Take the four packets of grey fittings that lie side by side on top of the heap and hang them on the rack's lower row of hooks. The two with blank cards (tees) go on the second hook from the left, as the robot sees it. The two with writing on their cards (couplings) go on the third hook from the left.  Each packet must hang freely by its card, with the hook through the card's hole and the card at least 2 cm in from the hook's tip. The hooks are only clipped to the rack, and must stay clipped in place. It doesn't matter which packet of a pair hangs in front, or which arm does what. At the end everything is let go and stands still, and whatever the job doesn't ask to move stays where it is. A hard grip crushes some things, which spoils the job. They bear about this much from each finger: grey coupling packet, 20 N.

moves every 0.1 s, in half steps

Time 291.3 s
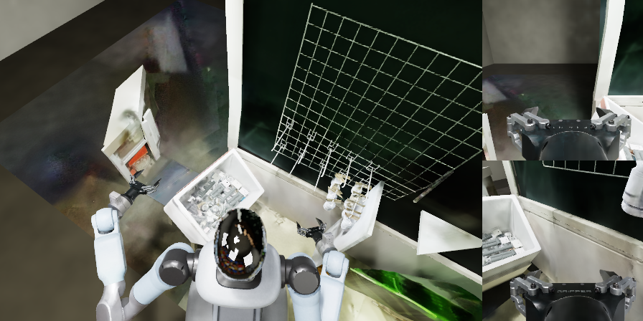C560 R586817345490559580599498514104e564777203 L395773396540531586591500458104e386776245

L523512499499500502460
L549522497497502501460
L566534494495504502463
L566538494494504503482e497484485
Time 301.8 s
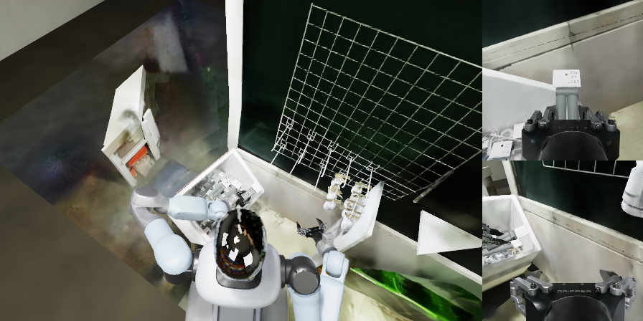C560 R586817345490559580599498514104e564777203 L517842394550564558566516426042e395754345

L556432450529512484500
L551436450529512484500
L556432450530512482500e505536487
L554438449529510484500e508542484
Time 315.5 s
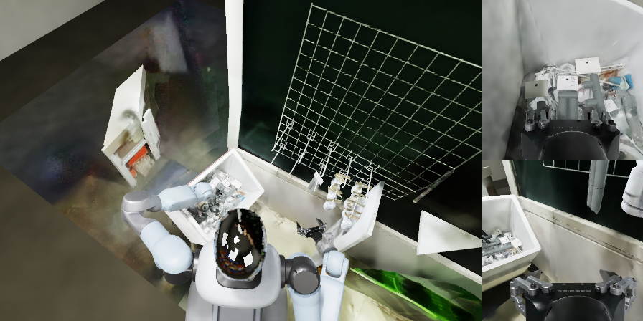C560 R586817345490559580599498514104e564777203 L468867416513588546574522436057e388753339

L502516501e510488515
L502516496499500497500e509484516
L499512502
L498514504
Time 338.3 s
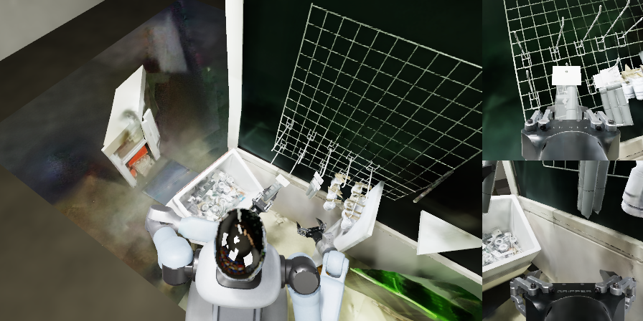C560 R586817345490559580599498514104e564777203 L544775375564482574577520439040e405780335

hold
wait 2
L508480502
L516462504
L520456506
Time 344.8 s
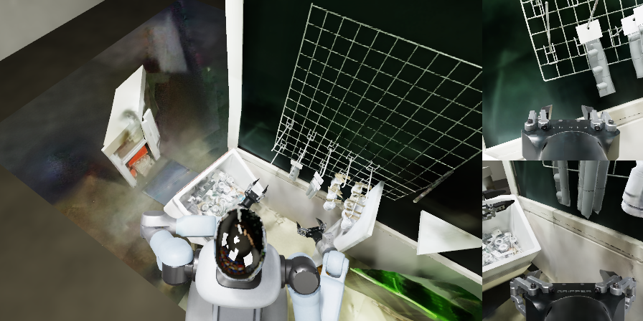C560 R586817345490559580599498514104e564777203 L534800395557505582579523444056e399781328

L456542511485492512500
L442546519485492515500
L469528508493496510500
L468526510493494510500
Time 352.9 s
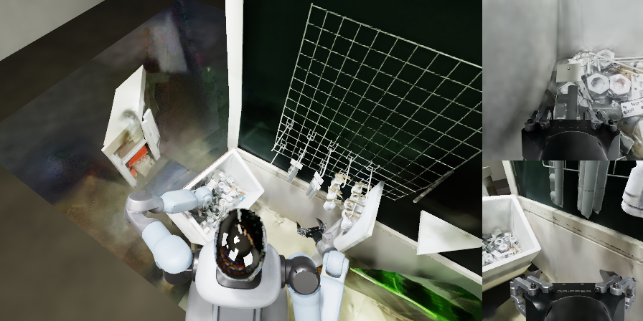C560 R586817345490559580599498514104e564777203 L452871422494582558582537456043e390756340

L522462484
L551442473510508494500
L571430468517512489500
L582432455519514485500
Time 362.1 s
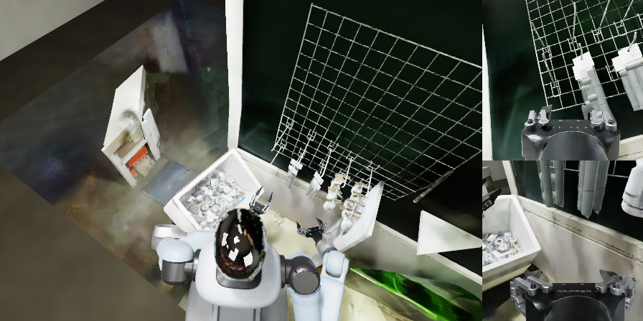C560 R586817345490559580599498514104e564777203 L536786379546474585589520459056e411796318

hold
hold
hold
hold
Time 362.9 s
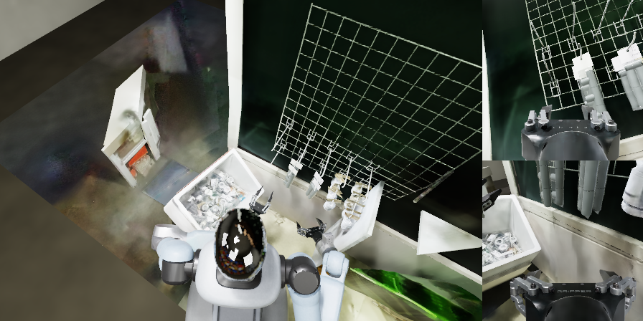C560 R586817345490559580599498514104e564777203 L537786379546474585589520458056e411796318

hold
hold
hold
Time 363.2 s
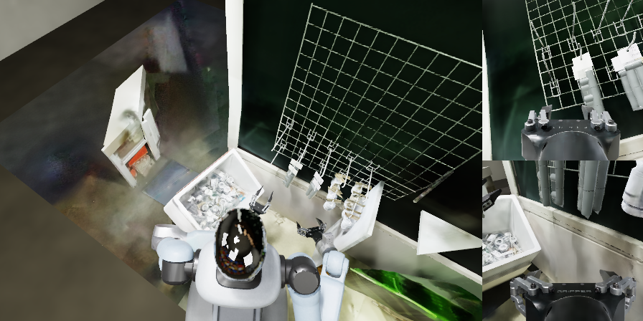C560 R586817345490559580599498514104e564777203 L537786379546474585589520458056e411796318

hold
hold
hold
hold
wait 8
done
